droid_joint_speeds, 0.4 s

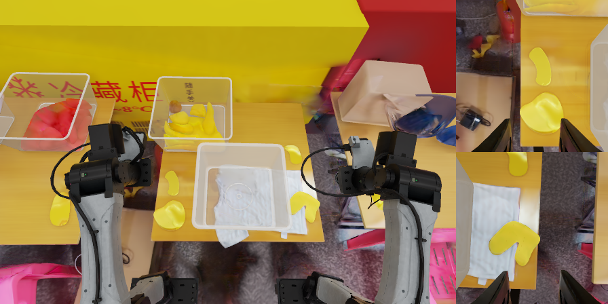R joints -14 77 91 -79 -6 -17, 281 -279 230, 42 0 -91, 7 -100 3, 37. L joints 11 78 91 -77 6 9, 292 270 230, 44 -2 -90, 2 -100 3, 36. Camera 27 50 850, 47 -2 -88, 0 -100 2

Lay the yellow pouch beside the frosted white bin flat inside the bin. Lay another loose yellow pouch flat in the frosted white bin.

[-0.03, 0.00, -0.52, 0.39, -0.09, -0.63, 0.64, -0.13, 0.03, -0.46, 0.41, -0.05, -0.29, 0.66]
